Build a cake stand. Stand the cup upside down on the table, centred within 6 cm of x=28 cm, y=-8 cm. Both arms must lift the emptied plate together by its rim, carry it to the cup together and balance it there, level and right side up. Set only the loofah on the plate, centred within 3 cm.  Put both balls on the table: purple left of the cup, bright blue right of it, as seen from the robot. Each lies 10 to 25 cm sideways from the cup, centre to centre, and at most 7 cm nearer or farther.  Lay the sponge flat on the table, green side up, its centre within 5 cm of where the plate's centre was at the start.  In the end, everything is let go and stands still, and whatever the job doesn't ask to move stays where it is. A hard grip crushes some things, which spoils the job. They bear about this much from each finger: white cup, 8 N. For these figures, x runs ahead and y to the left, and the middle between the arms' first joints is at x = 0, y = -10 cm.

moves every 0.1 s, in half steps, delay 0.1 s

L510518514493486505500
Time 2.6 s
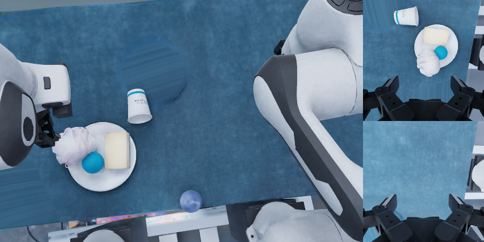C577 R562678308503600496517496402085e581590194 L438675290499600501517501402085e459590174

L520538527486472510500
L530556539480460513500
L532568552475454516500
L529574559473452516500
L527574563473450516500
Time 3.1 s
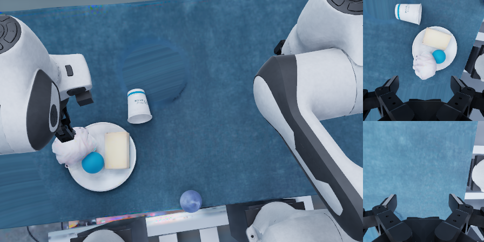C577 R562678308503600496517496402085e581590194 L443681293494599492536495407085e460587183

L524574565473450516500
L524572565473450516500
L525572563473450518500
L525570561471450518500
L527568559469450517500
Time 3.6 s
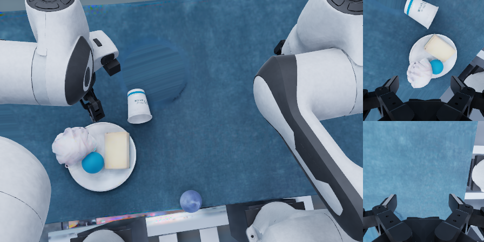C577 R562678308503600496517496402085e581590194 L450693302490596475564487424085e458583208

L527568559469450517500
L527570559469450517500
L527570559471452518500
L529572557471452518500
L531572558471452518500
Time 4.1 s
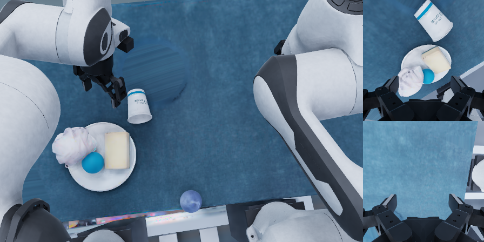C577 R562678308503600496517496402085e581590194 L456705310492590458585484450085e453587234

L535570558469452517500
L537570559469452517500
L537572559471452518500
L539572559471450518500
L538568555471452516500
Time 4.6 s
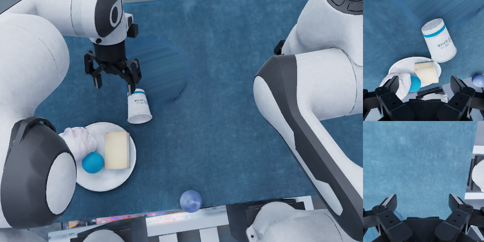C577 R562678308503600496517496402085e581590194 L461715318498583444597487477085e448596254

L537560548474456512500
L534552542476462510500
L526536530483474507500
L522528526485478506500
L521522523487480504500
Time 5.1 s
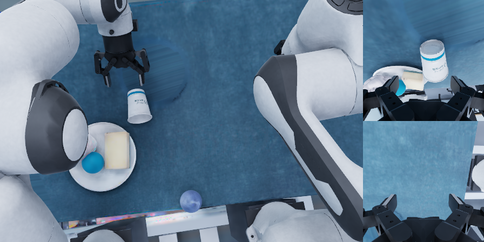C577 R562678308503600496517496402085e581590194 L466726325507575434600495504085e447610270

L519518521489482504500
L517518519489484504500
L516520515489484504500
L516520513489486504500
L516520513489486504500
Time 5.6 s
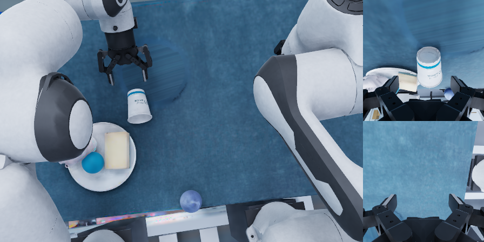C577 R562678308503600496517496402085e581590194 L468729328511572432599498513085e447616274

L516518513490488502500
L513514508492490501500
L511510506494494501500
L508506503494494501500
L508504501494496501500
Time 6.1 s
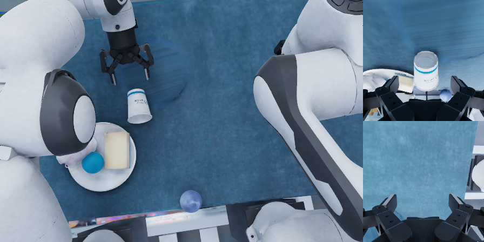C577 R562678308503600496517496402085e581590194 L470731330513571431598499518085e447619276

L508502501494496501500
L508504501
L506504501
L504504501
hold
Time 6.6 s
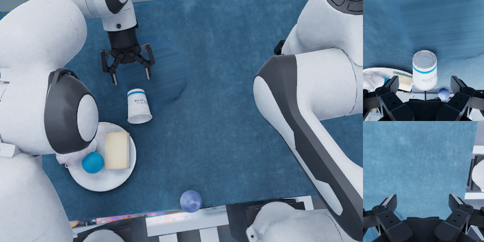C577 R562678308503600496517496402085e581590194 L470731330513569429598500519085e448620277

hold
hold
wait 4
L503520478
L506538460
L507546455
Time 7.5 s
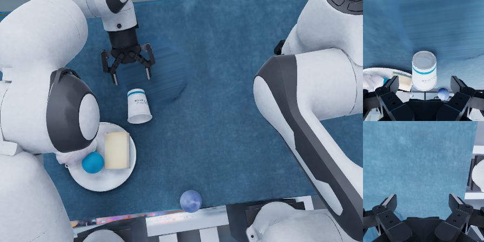C577 R562678308503600496517496402085e581590194 L471732329514569428598501519085e448621278

L508550451
L507546455
L506538460506500499500
L505530466506500499500
L505522470506500499500
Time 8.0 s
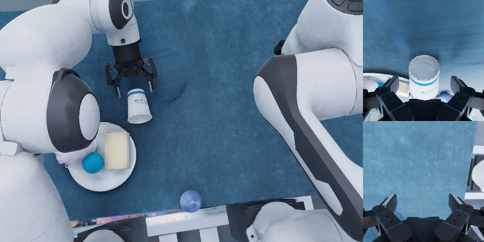C577 R562678308503600496517496402085e581590194 L472740323514567427598501520085e448621278

L502516474506502499500
L502514476508502499500
L501512478508502499500
L501508480508502499500
L501506480506502499500
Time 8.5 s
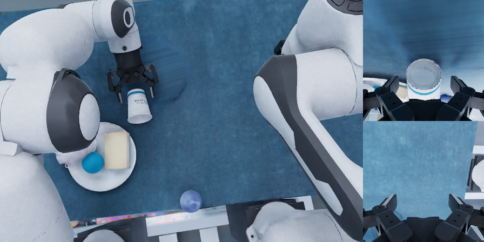C577 R562678308503600496517496402085e581590194 L473743320514567427598501520085e448621278

L501506480506502499500
L501506484506502499500
L500504486508502499500
L500502490508502499500
L500500490508502499500
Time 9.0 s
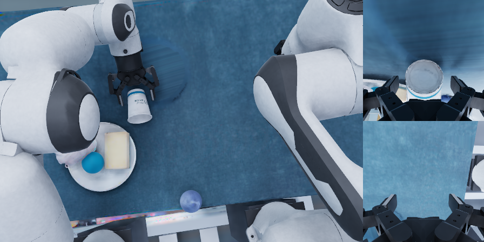C577 R562678308503600496517496402085e581590194 L473744318514567427598501520085e448620277

L500498490506502499500
L500498490506502499500
L500496490506502499500
L499498492
L499498494
